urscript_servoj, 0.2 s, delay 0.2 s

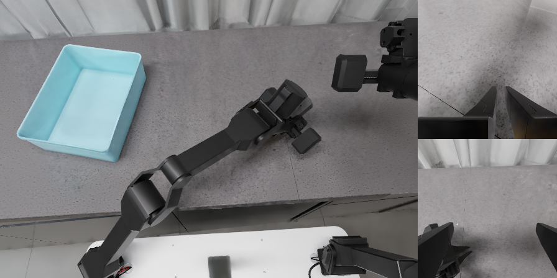R joints -1 80 106 -67 0 1, 347 -301 274, 76 0 -66, -2 -100 -2, 86. L joints -55 133 120 -25 3 2, 359 -233 53, 40 -68 -62, -86 -51 1, 9. Camera 10 18 686, 43 0 -90, -4 -100 -1
servoj([-0.0093, 1.3890, 1.8502, -1.1744, -0.0055, 0.0209]) # right
rq_move(0) # right
servoj([-0.9626, 2.3264, 2.0907, -0.4317, 0.0552, 0.0405]) # left
rq_move(229) # left

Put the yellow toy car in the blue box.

servoj([-0.8759, 2.0403, 1.6939, -0.3304, 0.1672, 0.1268]) # left
rq_move(0) # left
